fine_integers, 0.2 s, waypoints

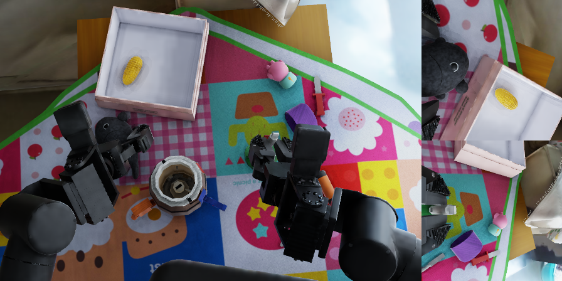R 369 -112 100, 68 5 -74, -13 -97 -18, 14. L 430 174 18, 56 -8 -82, 17 -96 21, 82. Camera 144 16 1115, 23 -2 -97, -9 -100 0
36936,-11222,9996,-28008,2920,-10819,1371,43039,17392,1779,28396,3360,8618,8240

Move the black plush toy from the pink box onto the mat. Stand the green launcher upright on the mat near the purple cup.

39816,-11101,10081,-28057,2867,-11063,0,43054,17398,1784,28477,3364,8660,8240
